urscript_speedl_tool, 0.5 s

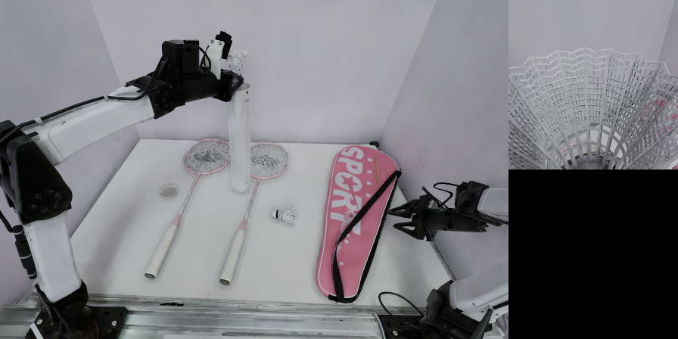R 425 583 449, -55 66 51, -48 -75 45, 45. L -47 250 652, 60 17 78, 79 0 -61, 22. Camera 658, 1 66 75, 100 -1 0

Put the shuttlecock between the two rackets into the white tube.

speedl(in_tool([0.000, 0.000, 0.000, 0.00, 0.00, 0.00]), a=5) # right
rq_move(132) # right
speedl(in_tool([-0.001, 0.000, 0.001, 0.00, 0.00, 0.00]), a=5) # left
rq_move(199) # left
